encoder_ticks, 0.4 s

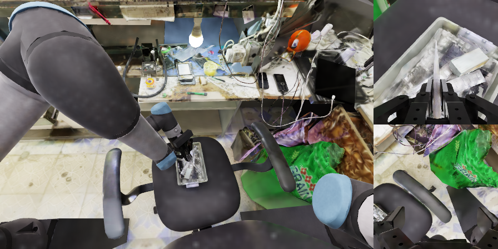R joints -203 -116 116 -89 -91 17, 325 -474 314, -3 -1 -100, -64 -76 2, 85. L joints -235 -28 106 -173 -129 81, 310 -5 -189, -48 -41 -78, -66 75 1, 9. Camera 53 38 561, 51 -5 -86, -5 -100 3
-261,730,3368,1041,1012,2241,85,-625,1731,3252,81,584,2975,9

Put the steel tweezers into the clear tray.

-261,730,3368,1041,1012,2241,85,-624,1740,3249,72,581,2975,24
